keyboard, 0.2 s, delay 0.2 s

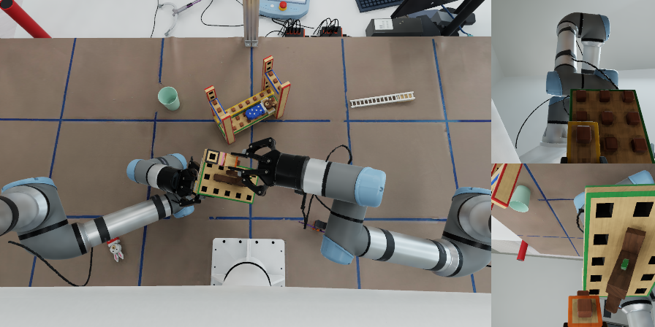R -39 666 168, -91 34 25, -21 15 -97, 31. L -112 779 119, 86 -43 -27, 22 -16 96, 32. Camera 1103, -2 97 24, 100 2 0

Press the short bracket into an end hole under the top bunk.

R> a2 f1 s8 x31 L> x32
